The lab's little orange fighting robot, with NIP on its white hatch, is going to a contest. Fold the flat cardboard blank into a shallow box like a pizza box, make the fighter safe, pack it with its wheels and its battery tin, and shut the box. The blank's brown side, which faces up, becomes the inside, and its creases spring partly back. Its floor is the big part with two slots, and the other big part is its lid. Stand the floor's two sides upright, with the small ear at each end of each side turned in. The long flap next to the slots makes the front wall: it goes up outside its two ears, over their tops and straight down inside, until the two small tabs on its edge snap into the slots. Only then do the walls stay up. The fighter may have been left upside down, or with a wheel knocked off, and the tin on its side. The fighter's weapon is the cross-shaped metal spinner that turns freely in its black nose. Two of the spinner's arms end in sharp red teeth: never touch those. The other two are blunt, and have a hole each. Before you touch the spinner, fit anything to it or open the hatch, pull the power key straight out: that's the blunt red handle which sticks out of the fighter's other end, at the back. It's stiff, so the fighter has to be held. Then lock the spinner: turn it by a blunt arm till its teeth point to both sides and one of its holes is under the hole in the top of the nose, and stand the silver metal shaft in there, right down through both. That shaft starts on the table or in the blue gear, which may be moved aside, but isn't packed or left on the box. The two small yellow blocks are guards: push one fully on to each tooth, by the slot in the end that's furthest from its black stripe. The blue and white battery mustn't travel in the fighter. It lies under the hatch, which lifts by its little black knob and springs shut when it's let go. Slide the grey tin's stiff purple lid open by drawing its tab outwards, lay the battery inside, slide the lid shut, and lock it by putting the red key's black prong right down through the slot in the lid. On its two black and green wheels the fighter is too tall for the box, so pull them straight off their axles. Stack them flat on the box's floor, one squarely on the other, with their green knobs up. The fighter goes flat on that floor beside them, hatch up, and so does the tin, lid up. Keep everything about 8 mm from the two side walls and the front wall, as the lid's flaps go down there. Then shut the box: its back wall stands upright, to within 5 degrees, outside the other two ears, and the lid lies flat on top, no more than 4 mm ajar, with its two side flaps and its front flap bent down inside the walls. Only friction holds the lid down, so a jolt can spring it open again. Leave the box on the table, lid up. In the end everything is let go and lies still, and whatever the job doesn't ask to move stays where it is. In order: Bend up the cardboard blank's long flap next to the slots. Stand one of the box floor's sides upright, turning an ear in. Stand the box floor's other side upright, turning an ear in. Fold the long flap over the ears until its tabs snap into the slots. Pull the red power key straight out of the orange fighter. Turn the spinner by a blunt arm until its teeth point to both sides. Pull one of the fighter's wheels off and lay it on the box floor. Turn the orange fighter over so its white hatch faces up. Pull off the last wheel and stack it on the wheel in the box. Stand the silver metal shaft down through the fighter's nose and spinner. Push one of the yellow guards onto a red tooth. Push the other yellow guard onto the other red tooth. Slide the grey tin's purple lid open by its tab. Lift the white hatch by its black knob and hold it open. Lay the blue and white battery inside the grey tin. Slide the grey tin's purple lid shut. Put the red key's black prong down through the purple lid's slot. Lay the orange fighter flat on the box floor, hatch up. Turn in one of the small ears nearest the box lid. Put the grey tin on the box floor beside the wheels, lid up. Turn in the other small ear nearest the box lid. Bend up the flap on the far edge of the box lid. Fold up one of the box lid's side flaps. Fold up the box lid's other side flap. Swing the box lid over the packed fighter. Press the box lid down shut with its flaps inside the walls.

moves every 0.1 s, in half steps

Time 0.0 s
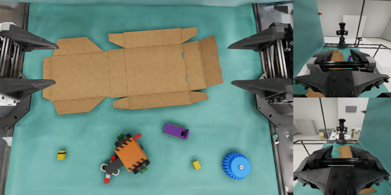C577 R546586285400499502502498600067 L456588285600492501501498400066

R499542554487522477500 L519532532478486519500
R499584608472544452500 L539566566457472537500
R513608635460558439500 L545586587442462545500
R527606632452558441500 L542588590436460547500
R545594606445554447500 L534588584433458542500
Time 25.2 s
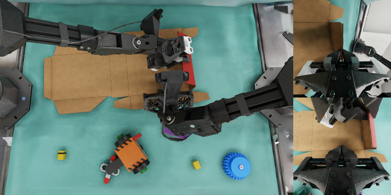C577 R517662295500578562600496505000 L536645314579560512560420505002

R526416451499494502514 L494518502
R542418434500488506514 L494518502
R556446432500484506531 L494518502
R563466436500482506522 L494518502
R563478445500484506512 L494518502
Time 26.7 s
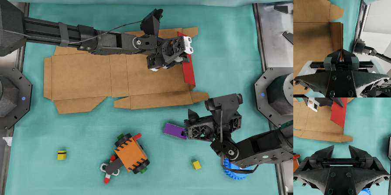C577 R542651276488579560598500520058 L536645314579560512560420505002

R497516497 L494518502
R497518497 L494518502
R498518499 L494518502
R498512499 L494518502
R498506499 L494518502
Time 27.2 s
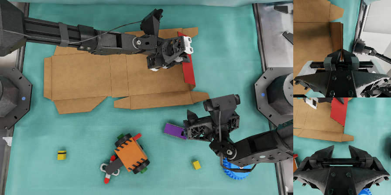C577 R542653276487579560598500522058 L536645314579560512560420505002

R498502499 L494518502
L494518502
R497502497 L494518502
R497502497 L494518502
L494518502
L494518502
L494518502
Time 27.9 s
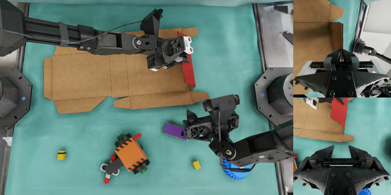C577 R542654276486579560598500522058 L536645314579560512560420505002

L494518502
L494518502
L494518502
L494518502
L494518502
L494518502
R499518511 L494518502
R496534522501500502500 L494518502
R494542531502498499500 L494518502
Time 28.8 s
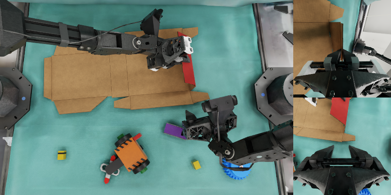C577 R541657276485578560597501524058 L536645314579560512560420505002

R493540535503496495500 L494518502
R493522535506476477500 L494518502
R495506533510458462500 L494518502
R492494529514448454500 L494518502
R488490524514446454500 L494518502
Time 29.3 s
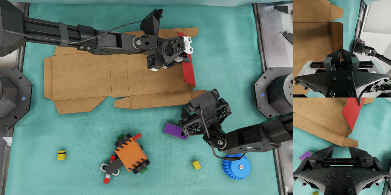C577 R540662281486578561587480545058 L536645314579560512560420505002

R483486521514446454493 L494518502
R480486516512446455493 L494518502
R471486508511446457482 L494518502
R466486505511446457485 L494518502
R473482506506470477487 L494518502
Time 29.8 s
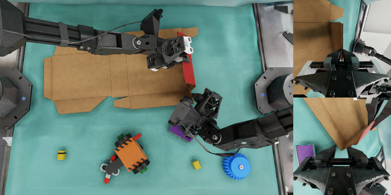C577 R538662282486576563541446574038 L536645314579560512560420505002

R480480510501494496494 L494518502
R485478515496514514494 L494518502
R486474516492524523500 L494518502
R488472518492532529500 L494518502
R494474523490536532500 L495516504
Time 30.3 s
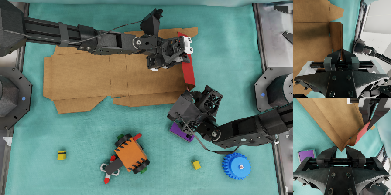C577 R536659284486576563554452570031 L536645314579560512560420505002

R496478522490538532500 L495516504
R498482521490538532500 L496516501
R500492515487552543511 L496516501
R501500510484566554511 L496516501
R500504508482574561511 L496516501
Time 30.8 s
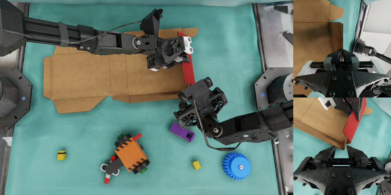C577 R536657287486578561588482543042 L536645314579560512560420505002

R500504506482574561505 L496516501
R502506508483572559500 L496516501
R502506508485570556500 L496516501
R502504520487546535500 L496516501
R501502533490522515500 L496516501
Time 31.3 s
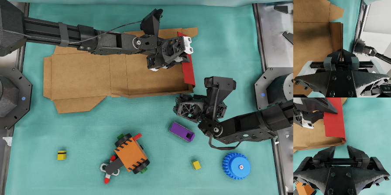C577 R536657289484579559597522497045 L536645314579560512560420505002

R498498536493510504500 L496516501
R499494534495508504500 L496516501
R500494521497506503500 L496516501
R501494516 L496516501
R500494515 L496516501
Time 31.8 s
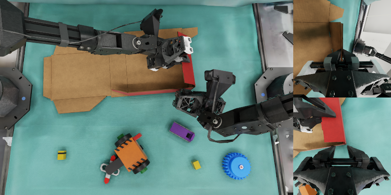C577 R536657292484581557597524494045 L536645314579560512560420505003

R500494515 L496516501
R500494515 L496516501
R500494515 L496516501
R501494512 L496516501
R502496508 L496516501
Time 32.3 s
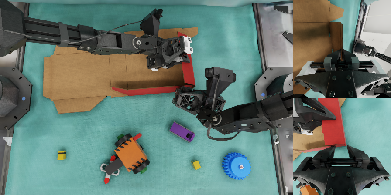C577 R536657294484581557597524492045 L536645314579560512560420505003

R501498504 L496516501
L496516501
L496516501
R510488478 L496516501
R522476454 L496516501
R540466451488476489500 L496516501
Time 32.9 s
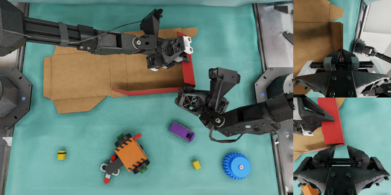C577 R537654293486581558597524490045 L536645314579560512560420505003

R553464458477450477500 L496516501
R565462488464430467500 L496516501
R573462506456420461500 L496516501
R576462518451420458500 L497516488499502502499
R576462518451420458500 L499516475499506502499
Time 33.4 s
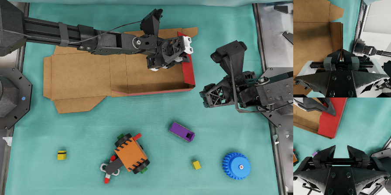C577 R554645292488596524587498549045 L536645314579560512560420505003

R566468519453418459500 L503516466499508502499
R554472522456416463500 L504516455499508502499
R532478531473410477500 L503516445499512504499
R511480540485404492500 L506516434499514504499
R497488547494396502500 L507516429499514504499
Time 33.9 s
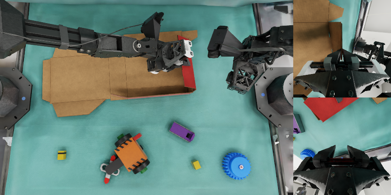C577 R567640300505600502528496596045 L536646310579560510560420504003

R488492553497394503500 L507514429501514502498
R483496559497396505500 L506514432501514502499
R482498561497396503500 L505512438501514502499
R470502564495398505500 L505508445501512502499
R458506564492400508500 L504506447501512502499
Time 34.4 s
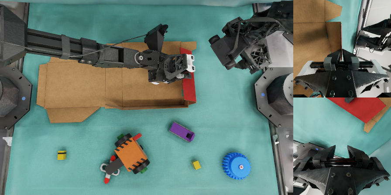C577 R570640313502600503445498583045 L537647300579561505561421500002

R435512564468412528506 L504506447501512502499
R419516565445426541506 L506502446502512499499
R403520569430438547508 L506502461502508499499
R392520568424438548505 L504500476
R397526554435446543506 L505500488
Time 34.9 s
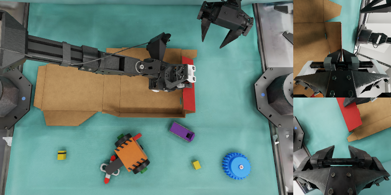C577 R558644331484589458406500535055 L538648294579562501562421498002

R410530540446456536500 L504500491
R436538518469476521500 L504498491
R460544499484492511500 L504500491
R474528495495498505500 L504498493
R478512496 L505498495
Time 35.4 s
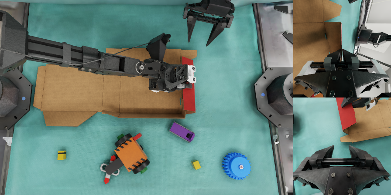C577 R551652335483578440402495521058 L538648293579562501562421498002

R480502495 L503498495
R479500498 L503496497
R480500495 L502496499
R480500495 L502494501
R482500497 L502494501
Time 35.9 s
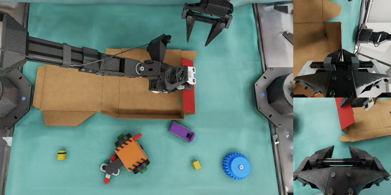C577 R550652335482578440402494521058 L538648292579562501562421497002

R486500496 L502494501
R493500498 L502494501
L502496501
hold
hold
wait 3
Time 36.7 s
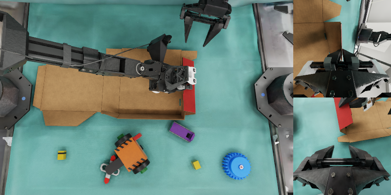C577 R549652335482578440402493521058 L538648292579562501562421497002

R474500491499498504484
R447498482496496509484
R428498473496494514473
R423496472496494514481
R432502472496494514478
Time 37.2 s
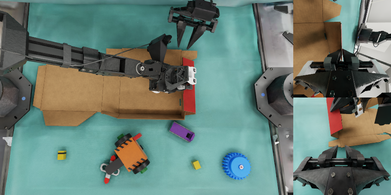C577 R537653330478575437403487518023 L538648292579562501562421497002

R440504471497496511487
R460516468498498507492
R476526465
R488530466
R495530468
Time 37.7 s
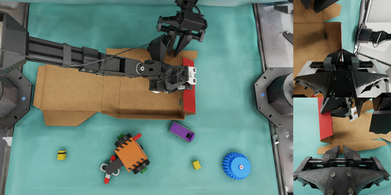C577 R529657324475573436403482517013 L538648292579561501561421497002

R500526471
R503516481
R503514482
R504512484
R503516482
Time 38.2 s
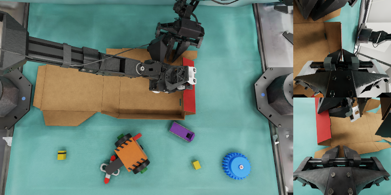C577 R528660321475573437403482517013 L538648292579561501561421497002

R505516480
R503514481
R503514481
R504510486
R507506490
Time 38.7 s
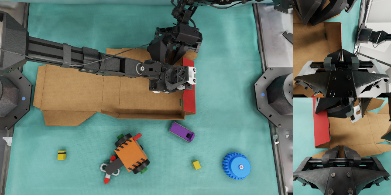C577 R527662319475573437403482517013 L538648292579561501561421497002

R507504494
R507504494
R507502494
R507502494
R505502496
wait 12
R500502500
hold
hold
hold
R501512502
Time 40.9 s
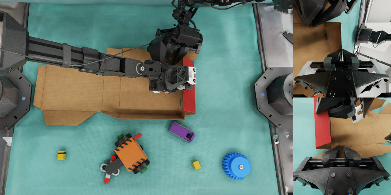C577 R528663318476573436403483517013 L538648292579561501561421497002

R502514499
R502514499
R500514500
R502514499
R502514501
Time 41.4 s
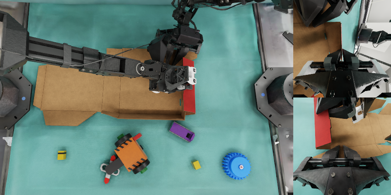C577 R528663318476573436403482517013 L538648292579562501562421497002

R502514501
R502514501
R502514501
R502514501
R502514501
R502514501
R502514501
R502514501
R502514501
R502514501
R502514501
R502514501
R502514501
R502514501
R502514501 L492498500
R502514501 L485494500
R502514501 L477494500
R502514501 L473494499
R502514501 L480496502
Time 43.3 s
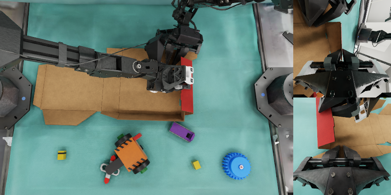C577 R528663318475573436403482517013 L536647292579561501561421496002

R502514501 L479502500
R502514501 L479506498
R502514501 L479508498
R502514501 L477510498
R502514501 L475510499
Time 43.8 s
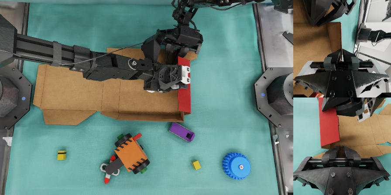C577 R528663318475572436403482517013 L533646292580561501561421496002

R502514501 L475514499
R502514501 L481514499
R502512501 L485516500
R502512501 L485516500
R502512501 L487516499
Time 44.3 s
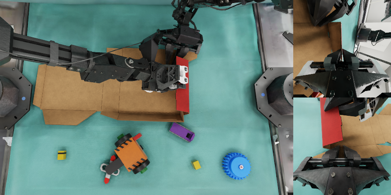C577 R528663318475572436403482517013 L532646292580560501560420496002

R502512501 L487514499
R502512501 L487514499
R502512501 L490516501
R502512501 L493514498
R502512501 L494514500
R502512501 L494512500
R502512501 L492516500
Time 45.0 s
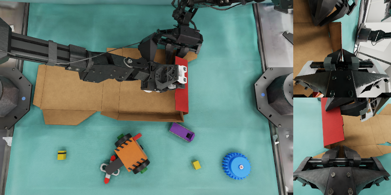C577 R528663318475572436403482517013 L531646292580560501560420496002

R502512501 L490520501
R506490521501500498510 L491518498
R510468541501500498510 L492518500
R514452556501500498520 L494518500
R511442570502504499515 L494516500
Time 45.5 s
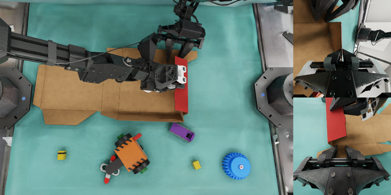C577 R530661320479573435402485514028 L531646292580560501560420496002

R503452555503506503508 L494518500
R511464547504506499513 L494518500
R516474541507504494512 L494518500
R520476540506504492507 L494518500
R510480535505506496500 L494518500
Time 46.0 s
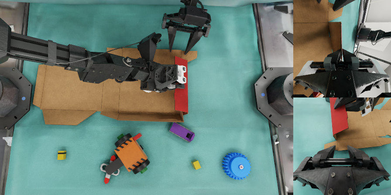C577 R535656329482575436402490516047 L531646292580560501560420496002

R509480533505506496512 L494518500
R508482529505504496512 L494518500
R508480529506504498507 L494518500
R506482527506504498500 L494518500
R506482529504504499500 L494518500
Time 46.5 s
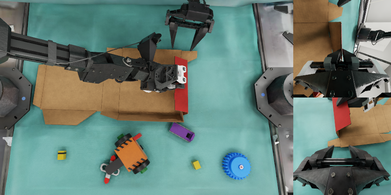C577 R538655331485576437402494516058 L531646292580560501560420496002

R506482527504504499500 L494518500
R508484527504506499500 L494518500
R503484524504504499500 L494518500
R497484519504504501500 L494518500
R494484516505504503500 L494518500
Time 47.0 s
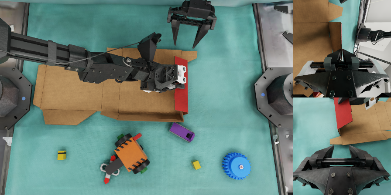C577 R540654334487577438401497517058 L531646292580560501560420496002

R494486514503504503500 L494518500
R494486514503504503500 L494518500
R494486514503504503500 L494518500
R495488512 L494518500
R496492507 L494518500
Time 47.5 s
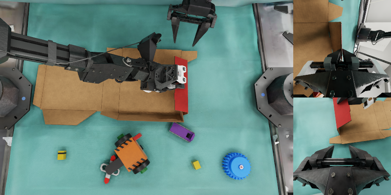C577 R539653335485578439402496518058 L531646292580560501560420496002

R497496505 L494518500
L494518500
L494518500
L494518500
R498518492501500502500 L494518500
R496536487 L494518500
R498552478499502502500 L494518500
